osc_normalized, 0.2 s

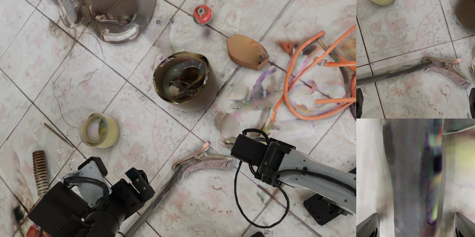R 157 -74 16, 6 4 -100, 52 -85 0, 67. L 276 208 310, 45 0 -90, 0 -100 1, 98. Camera 118 -82 868, 34 17 -92, -53 -77 -34

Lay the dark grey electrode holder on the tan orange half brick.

[0.002, -0.002, 0.003, 0.000, 0.000, 0.000, -0.34, 0.000, 0.000, 0.000, 0.000, 0.000, 0.000, -1.00]
